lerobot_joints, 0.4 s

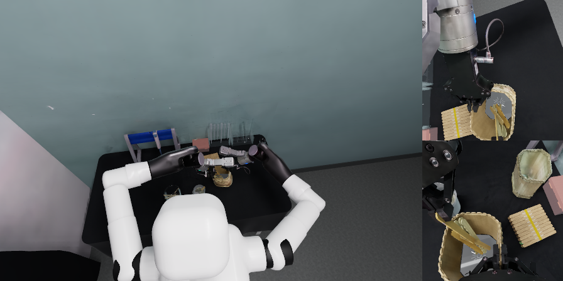R joints 64 52 -67 -83 32 25 54, 508 -136 170, 21 64 -74, 97 -21 10, 3. L joints -101 18 102 -91 -54 49 -30, 448 -77 222, 24 -40 -89, -96 7 -28, 1. Camera -111 -24 1213, 62 -4 -79, -8 -100 -1
{"right_j1.pos": 64.2, "right_j2.pos": 52.1, "right_j3.pos": -67.4, "right_j4.pos": -83.0, "right_j5.pos": 32.5, "right_j6.pos": 25.3, "right_j7.pos": 53.7, "right_grip.pos": 5, "left_j1.pos": -100.5, "left_j2.pos": 18.0, "left_j3.pos": 101.5, "left_j4.pos": -91.0, "left_j5.pos": -53.9, "left_j6.pos": 48.5, "left_j7.pos": -29.7, "left_grip.pos": 1}

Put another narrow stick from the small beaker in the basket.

{"right_j1.pos": 64.2, "right_j2.pos": 52.1, "right_j3.pos": -67.4, "right_j4.pos": -83.0, "right_j5.pos": 32.5, "right_j6.pos": 25.3, "right_j7.pos": 53.7, "right_grip.pos": 0, "left_j1.pos": -96.1, "left_j2.pos": 14.9, "left_j3.pos": 103.7, "left_j4.pos": -86.2, "left_j5.pos": -52.2, "left_j6.pos": 45.5, "left_j7.pos": -27.9, "left_grip.pos": 0}
